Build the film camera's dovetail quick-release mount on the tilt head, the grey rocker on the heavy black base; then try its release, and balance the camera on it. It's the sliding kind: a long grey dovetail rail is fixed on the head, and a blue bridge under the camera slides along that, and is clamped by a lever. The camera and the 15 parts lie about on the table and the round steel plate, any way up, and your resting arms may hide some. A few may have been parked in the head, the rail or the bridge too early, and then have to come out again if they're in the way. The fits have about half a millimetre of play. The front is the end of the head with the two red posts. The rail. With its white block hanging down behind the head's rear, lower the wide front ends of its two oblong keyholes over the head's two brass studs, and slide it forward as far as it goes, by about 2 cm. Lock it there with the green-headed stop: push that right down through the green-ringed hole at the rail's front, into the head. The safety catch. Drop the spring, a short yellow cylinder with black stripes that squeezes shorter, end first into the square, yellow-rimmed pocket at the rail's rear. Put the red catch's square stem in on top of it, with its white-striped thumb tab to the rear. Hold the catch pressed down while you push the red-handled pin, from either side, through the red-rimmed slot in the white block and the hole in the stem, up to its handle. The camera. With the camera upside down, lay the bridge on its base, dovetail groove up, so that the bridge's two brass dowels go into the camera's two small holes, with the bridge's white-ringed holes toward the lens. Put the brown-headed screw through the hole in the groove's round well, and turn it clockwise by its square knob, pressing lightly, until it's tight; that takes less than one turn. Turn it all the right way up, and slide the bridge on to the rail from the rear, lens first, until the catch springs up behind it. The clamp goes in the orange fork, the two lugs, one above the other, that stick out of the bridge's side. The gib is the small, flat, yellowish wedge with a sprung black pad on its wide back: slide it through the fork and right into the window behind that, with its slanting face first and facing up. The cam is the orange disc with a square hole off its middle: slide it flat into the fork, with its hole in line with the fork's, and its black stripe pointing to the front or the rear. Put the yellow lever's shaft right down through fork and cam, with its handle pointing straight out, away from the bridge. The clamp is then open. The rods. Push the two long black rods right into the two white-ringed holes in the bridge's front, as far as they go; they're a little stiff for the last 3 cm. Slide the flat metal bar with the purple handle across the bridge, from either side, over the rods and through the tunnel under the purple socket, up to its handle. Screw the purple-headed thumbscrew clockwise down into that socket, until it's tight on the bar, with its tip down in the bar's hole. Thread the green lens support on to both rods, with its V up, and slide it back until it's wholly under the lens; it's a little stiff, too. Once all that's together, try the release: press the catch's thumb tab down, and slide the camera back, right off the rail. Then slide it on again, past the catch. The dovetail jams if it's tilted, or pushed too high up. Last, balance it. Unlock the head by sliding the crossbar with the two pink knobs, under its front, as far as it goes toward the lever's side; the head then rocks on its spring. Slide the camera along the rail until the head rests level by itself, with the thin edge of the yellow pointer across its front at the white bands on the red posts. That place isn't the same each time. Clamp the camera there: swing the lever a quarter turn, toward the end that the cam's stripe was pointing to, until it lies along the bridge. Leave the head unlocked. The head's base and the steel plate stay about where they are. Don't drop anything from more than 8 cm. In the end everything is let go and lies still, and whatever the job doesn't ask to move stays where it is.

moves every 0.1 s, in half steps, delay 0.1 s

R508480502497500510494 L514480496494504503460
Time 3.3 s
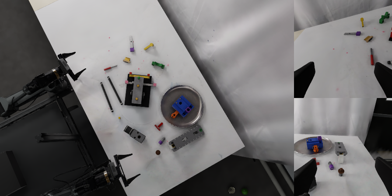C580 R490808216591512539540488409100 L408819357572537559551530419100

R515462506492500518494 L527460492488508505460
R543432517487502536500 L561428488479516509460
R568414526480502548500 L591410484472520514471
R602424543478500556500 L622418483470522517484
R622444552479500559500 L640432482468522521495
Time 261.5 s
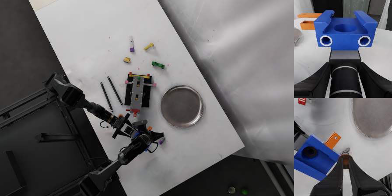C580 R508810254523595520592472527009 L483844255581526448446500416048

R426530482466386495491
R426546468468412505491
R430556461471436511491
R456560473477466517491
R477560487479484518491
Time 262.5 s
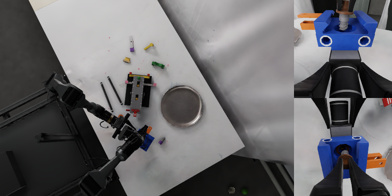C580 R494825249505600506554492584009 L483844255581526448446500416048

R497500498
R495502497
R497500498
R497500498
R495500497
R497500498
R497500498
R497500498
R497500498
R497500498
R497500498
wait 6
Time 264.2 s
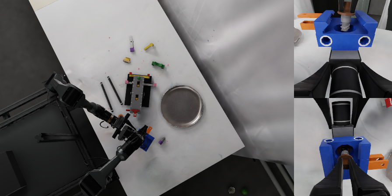C580 R493825249504600505554494584009 L483844255581526448446500416048

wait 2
R499504502498500503491
R501510503494500506491
R501514503493500508491
R502516501492500510491
R500510500494500506491
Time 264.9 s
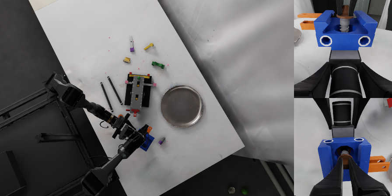C580 R493827249501600502553498585009 L483844255581526448446500416048

R500506500
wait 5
R500504500
R500506500
R500508500
R500508500
R500510500
R500510500
R500508500
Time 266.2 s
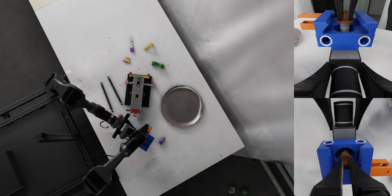C580 R493828249499600499553502585010 L483844255581526448446500416048

R500506500
R500506500
R500506500
R500506500
R500506500
R500506500
R498506499
hold
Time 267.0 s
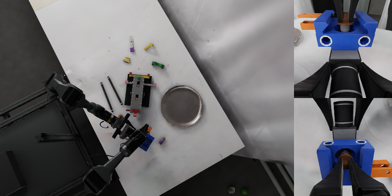C580 R493829249499600499553501585010 L483844255581526448446500416048

hold
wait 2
R500504500
R502510501
R500512500
R500514500
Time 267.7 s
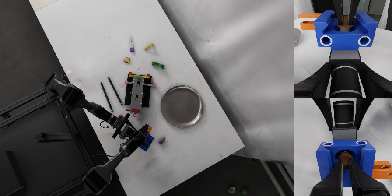C580 R493830249499600500553501585010 L483844255581526448446500416048

R500516500
R502514501
R502516501
R500518500
R500516500
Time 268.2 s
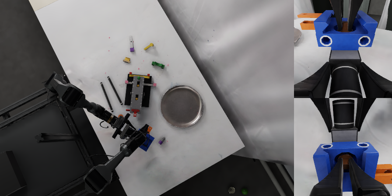C580 R493833249499600500553501585010 L483844255581526448446500416048

R500510500
R500500500
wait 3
R502500501500544500491
R502502501500586500491
R502502501500620500491
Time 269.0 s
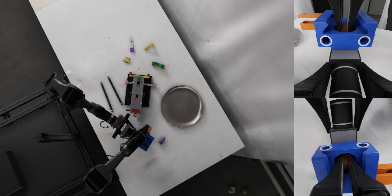C580 R493833249499600500563501578010 L483844255581526448446500416048

R502504501500630500491
R500508500500632500491
R500510500500632500491
R500510500500632500491
R500510500500634500491
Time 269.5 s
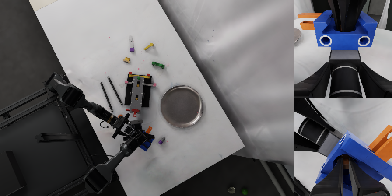C580 R493834249499600500600501499010 L483844255581526448446500416048

R501508498500634500491
R501508498500634500491
R501508498500632500491
R501508498500632500491
R500508500499632502491
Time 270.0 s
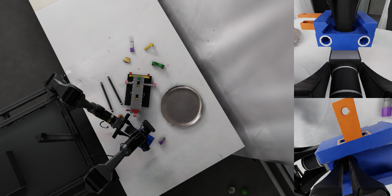C580 R493834249500600500557500418010 L483844255581526448446500416048

R500508500499634502491
R501508498499634502491
R501508498499634502491
R501508498499634502491
R501508498499634502491
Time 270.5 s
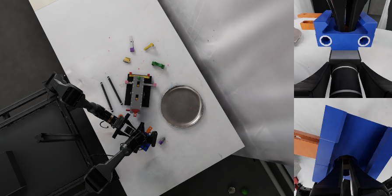C580 R493834249500600500468500405010 L483844255581526448446500416048

R501508498499634502491
R499508497499634502491
R499506497499590502491
R501506498499546502491
R499506497499514502491
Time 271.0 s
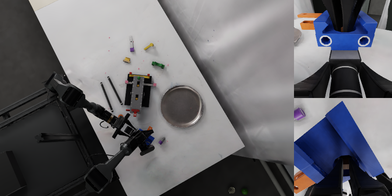C580 R493835249500600500408500460010 L483844255581526448446500416048

R499508497
R500500500500500500491
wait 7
R500500500500500500514
R500500500500500500508
R500500500500500500505
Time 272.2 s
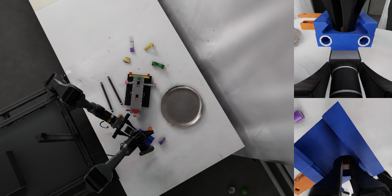C580 R493835249500600500407500462014 L483844255581526448446500416048

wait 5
R500488500
R501476498
R502476501501456498500
R503480502501410498500
R502484501501376498500
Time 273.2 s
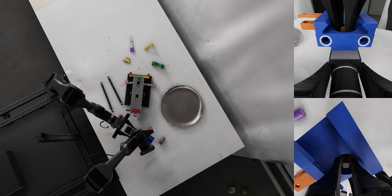C580 R494834249499600499412499452017 L483844255581526448446500416048

R500486500499364497500
R500486500499360497500
R501486498502360497500
R500486500502358497500
R500486500502360497500
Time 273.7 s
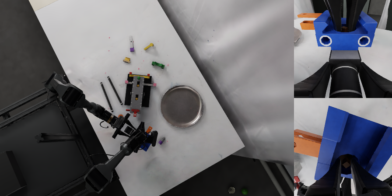C580 R494833250499600500487500401017 L483844255581526448446500416048

R501494498501406498500
R502500497501450498500
R500506496501484498500
R500510496
R502508497
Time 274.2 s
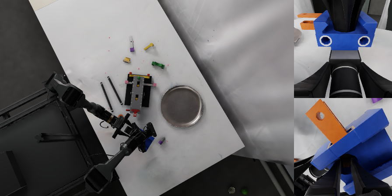C580 R493834249499600499537500407017 L483844255581526448446500416048

R505504498502500497483
R504500497501500498483
R503498499501502498491
R503498499501502498491
R503498499501502498491
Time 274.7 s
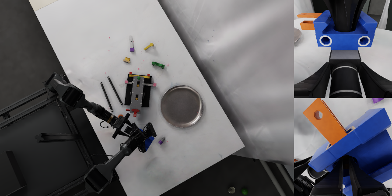C580 R493835249499600500538500407009 L483844255581526448446500416048

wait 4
R503498499501526498491
R503500499503552499491
R503500499502570501491
R503502499502576501491
R503502499500578500491
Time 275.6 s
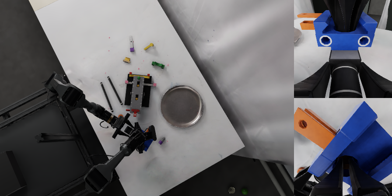C580 R493835249499600500511500401009 L483844255581526448446500416048

R503506499500580500491
R503508499500580500491
R501508498500578500491
R501508498499578502491
R501508498499578502491
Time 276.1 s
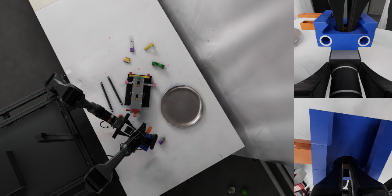C580 R493835249500600501457500410009 L483844255581526448446500416048

R501506498499580502491
R501506498499582502491
R500500500500500500491
R500500500500500500491
hold
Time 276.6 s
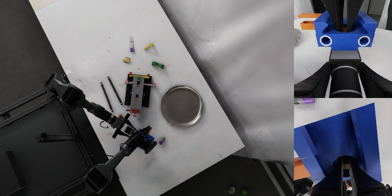C580 R493835249500600501428501431009 L483844255581526448446501416048

hold
hold
R500500500500500500514
R500500500500500500508
R500500500500500500505
hold
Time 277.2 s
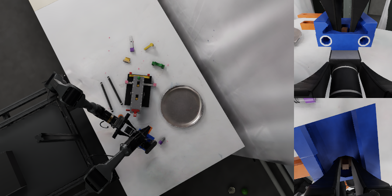C580 R493835249500600501429501430018 L483844255581526448446500416048

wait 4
R500480500
R500460500
R503438506505494496500 L500500500502500501540
R503424511509488491500 L500500500502500501540
R497410519518462480540 L500500500500500500540
R487398527524436470540 L500498500499500502522
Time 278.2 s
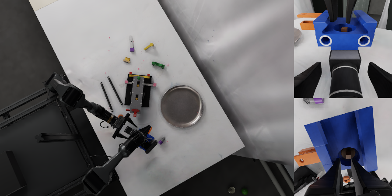C580 R494827251504600505431506428024 L483844255581526448446501416085

R473390528525412459540 L500480500496500495508
R463384530527402451525 L500462500491500491500
R456386521524398445512 L499442502490500485500
R450392516521398441500 L497430501487500482500
R444398506518400435500 L496428503486498481500
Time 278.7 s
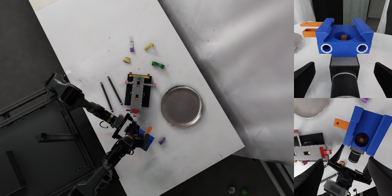C580 R489805255522593530488533406075 L483839255582521447446501416099

R442400502517402432500 L496430503487500482500
R439402494516406426500 L495452504491500488500
R438404488514410421500 L497472505494498494500
R436410480513414415500 L498486503
R434412475513418411500 L500492504
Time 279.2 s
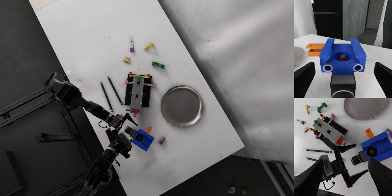C580 R476786254533574559563529428075 L483830255583510446445501416099

R433418468512422408500 L500494504
R435422461512426404500 L500494504
R437428456512434399500 L500494504
R436432451514438396500 L500494504
R441442449513446395500 L500494504
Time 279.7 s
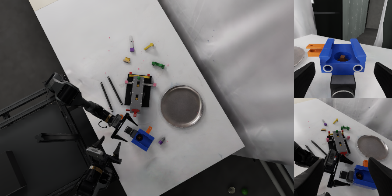C580 R462771246533545583594480473075 L483830255583510446446501416099

R445450447512452392500 L500494504
R456470460507462410500 L498496503
R470488472504472427500
R483496486502484455500
R492494493504492477500
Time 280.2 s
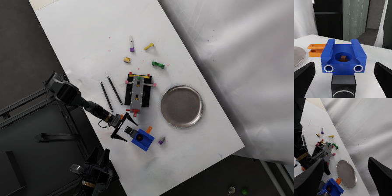C580 R453765237528522594569427496075 L483829255584510446446501416099

R495490497503496490500
R497490498
R497490498
R497490498
R497490498
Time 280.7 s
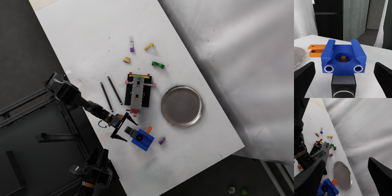C580 R453766237527520594564424498075 L483829255584509446446501416099

R499490497
R499490497
R499490497
R499490497
R499490497
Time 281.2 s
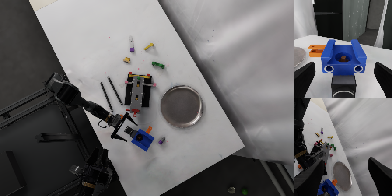C580 R453766237526520594564423499075 L483829255584509446446501416099

R499490497
R499490497
R499490497
R499490497
R499490497
R499490497
R499492497
R498494499
R498494499
R500496500
R500496500
R500496500
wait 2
L517502491
L530504483
L528504483
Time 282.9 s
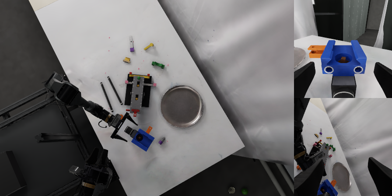C580 R453765237526519595564423498075 L484828255584508446446501416099

L528512483
L528514483
L529514482
L518514487
L517514489
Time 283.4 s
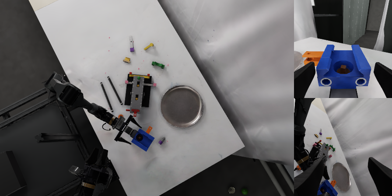C580 R453765237526519595564423498075 L489828251584508446446501416099

L517514489
L518512487
L517512489
L517512489
L517512491
